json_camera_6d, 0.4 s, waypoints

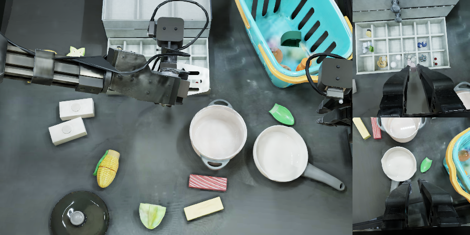R 265 -2 759, -46 25 85, 16 -92 36, 11. L -17 -80 868, 0 -20 98, 100 1 0, 11. Camera 850, 1 -36 -93
{"right": {"position": [0.265, -0.002, 0.759], "rotation": [-0.874, -0.301, -0.382, 0.160, -0.920, 0.358], "gripper": 0.011}, "left": {"position": [-0.017, -0.080, 0.868], "rotation": [0.010, -0.980, -0.197, 1.000, 0.009, 0.005], "gripper": 0.011}}

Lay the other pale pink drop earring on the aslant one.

{"right": {"position": [0.265, -0.002, 0.759], "rotation": [-0.874, -0.300, -0.381, 0.160, -0.920, 0.358], "gripper": 0.011}, "left": {"position": [-0.015, -0.087, 0.884], "rotation": [0.011, -0.978, -0.208, 1.000, 0.006, 0.021], "gripper": 0.000}}
